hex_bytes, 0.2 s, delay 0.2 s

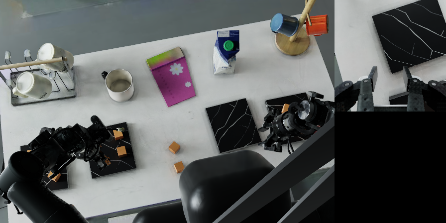R 311 1372 462, -35 94 5, 7 -3 100, 46. L -211 1379 406, 22 96 15, 59 -1 -81, 46. Camera 1452, 0 93 37, 100 0 0

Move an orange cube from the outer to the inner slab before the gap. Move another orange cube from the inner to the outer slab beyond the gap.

6AA8907937B97DC88177D87582282F7DC825897784
